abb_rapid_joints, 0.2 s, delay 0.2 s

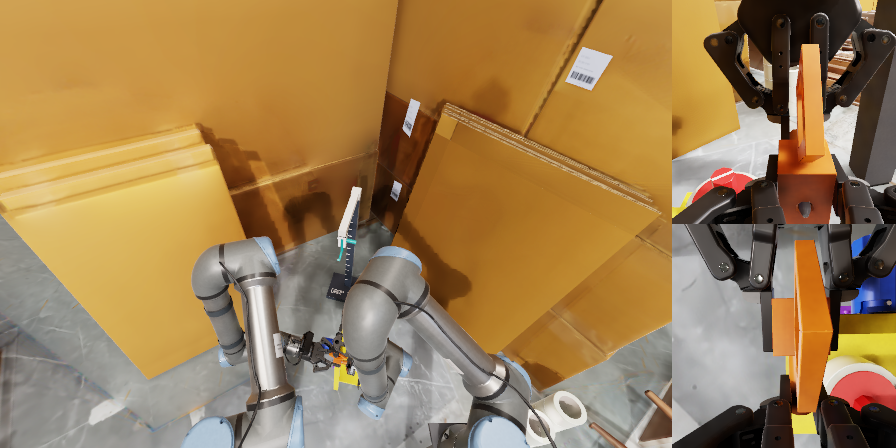R joints -31 -146 -136 22 94 -20, 314 -21 386, 3 17 -98, 98 -20 0, 15. L joints -75 -159 -125 -45 30 152, 322 22 388, -20 -95 -26, -98 20 0, 33. Camera -73 52 1576, 70 -1 -72, 0 -100 2
T_ROB_R: MoveAbsJ [-31.3,-145.7,-136.5,21.6,93.8,-20.2], vmax, fine, tool0;
T_ROB_R: g_MoveTo 15.1;
T_ROB_L: MoveAbsJ [-75.0,-159.4,-124.8,-45.4,30.3,152.2], vmax, fine, tool0;
T_ROB_L: g_MoveTo 32.8;

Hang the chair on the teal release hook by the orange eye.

T_ROB_R: MoveAbsJ [-31.1,-145.6,-136.1,21.1,93.8,-20.0], vmax, fine, tool0;
T_ROB_R: g_MoveTo 0.0;
T_ROB_L: g_MoveTo 0.2;
